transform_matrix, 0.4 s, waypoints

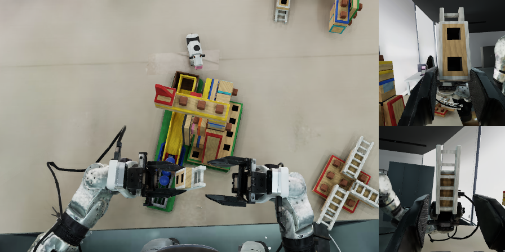R 202 -35 243, 1 85 53, 99 -7 10, 51. L 204 19 234, -11 -87 48, -99 8 -8, 31. Camera 78 5 928, 31 -1 -95, -2 -100 0
right matrix: -0.120 0.993 0.007 0.202 -0.525 -0.070 0.848 -0.035 0.843 0.098 0.530 0.243; gripper: 0.051
left matrix: -0.033 -0.994 -0.107 0.204 0.487 0.078 -0.870 0.019 0.873 -0.081 0.481 0.234; gripper: 0.031

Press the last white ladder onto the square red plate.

right matrix: -0.108 0.994 -0.008 0.199 -0.529 -0.051 0.847 -0.031 0.842 0.096 0.532 0.242; gripper: 0.052
left matrix: -0.025 -0.993 -0.115 0.201 0.494 0.088 -0.865 0.018 0.869 -0.079 0.488 0.235; gripper: 0.000
